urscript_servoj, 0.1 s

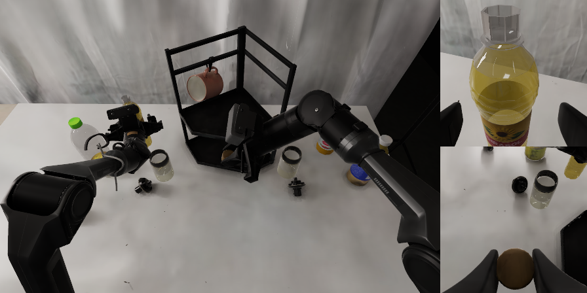R joints 28 100 -93 43 66 -73, 331 10 262, 7 70 -71, 100 -6 4, 30. L joints -10 115 -66 -53 -34 35, 542 313 151, 88 32 -35, 34 -94 -1, 86. Camera 2 1 717, 62 5 -79, 5 -100 -3
servoj([0.4870, 1.7511, -1.6220, 0.7438, 1.1437, -1.2808]) # right
rq_move(179) # right
servoj([-0.1831, 2.0048, -1.1523, -0.9183, -0.5877, 0.6192]) # left
rq_move(36) # left

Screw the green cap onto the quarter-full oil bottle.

servoj([0.4846, 1.7547, -1.6236, 0.7583, 1.1588, -1.2746]) # right
rq_move(184) # right
servoj([-0.1781, 2.0162, -1.1635, -0.9100, -0.5985, 0.6098]) # left
rq_move(34) # left
